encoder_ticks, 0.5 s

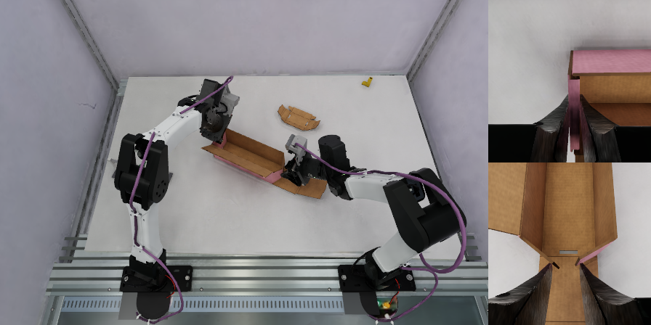R joints 24 91 35 25 -34 -19, 313 -72 57, 41 79 -45, 89 -46 0, 28. L joints -20 117 91 -38 3 8, 434 140 61, 40 -21 -89, -48 -88 0, 8. Camera -167 21 946, 50 4 -87, 0 -100 -4
2325,3088,2442,2328,1663,1827,28,1815,3382,3087,1619,2081,2136,8

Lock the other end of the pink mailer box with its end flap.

2339,3105,2467,2324,1683,1834,26,1814,3386,3088,1612,2077,2132,0
